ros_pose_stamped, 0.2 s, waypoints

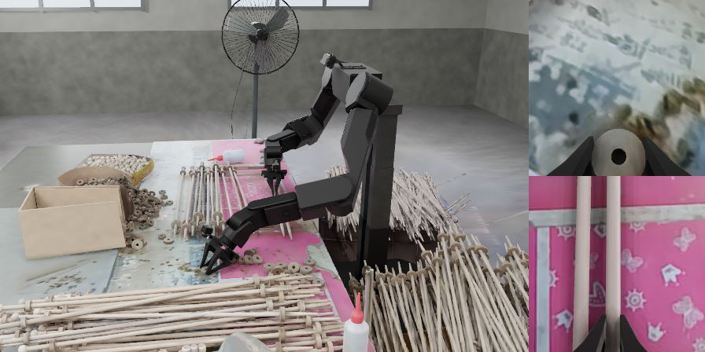R 275 -103 19, 2 50 -86, 100 -3 0, 9. L 545 464 15, 66 33 -68, 47 -88 3, 34. Camera 508 1850 811, -9 -93 -34, -100 10 0
right_pose: {position: {x: 0.2749, y: -0.1033, z: 0.0193}, orientation: {x: -0.691, y: -0.674, z: -0.189, w: 0.181}}
right_gripper: {position: 0.0092}
left_pose: {position: {x: 0.5453, y: 0.4637, z: 0.0146}, orientation: {x: -0.888, y: -0.227, z: -0.391, w: 0.086}}
left_gripper: {position: 0.0336}

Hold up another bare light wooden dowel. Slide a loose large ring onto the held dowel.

right_pose: {position: {x: 0.2757, y: -0.1033, z: 0.0325}, orientation: {x: -0.690, y: -0.674, z: -0.191, w: 0.181}}
right_gripper: {position: 0.0000}
left_pose: {position: {x: 0.5409, y: 0.4662, z: 0.0529}, orientation: {x: -0.890, y: -0.236, z: -0.388, w: 0.022}}
left_gripper: {position: 0.0000}
